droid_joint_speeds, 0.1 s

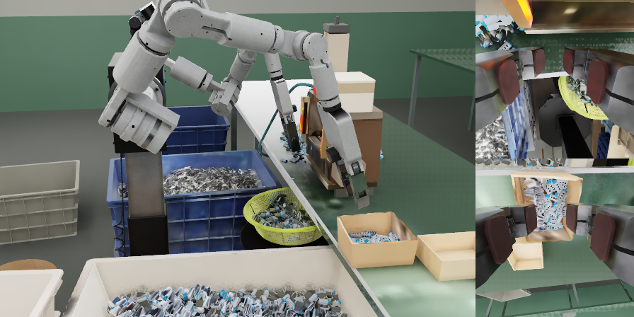R joints 57 65 -63 -83 -39 -56 21, 594 -517 174, 34 8 -94, 0 100 8, 54. L joints -150 -98 139 -95 -39 122 -66, 582 141 97, 25 -10 -96, -8 -99 8, 40. Camera 84 -1769 769, 13 93 -34, 99 -14 0

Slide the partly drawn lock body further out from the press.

[0.00, 0.00, 0.00, 0.00, 0.00, 0.00, 0.00, 0.48, 0.08, 0.08, 0.02, -0.12, 0.05, 0.06, -0.08, 0.64]
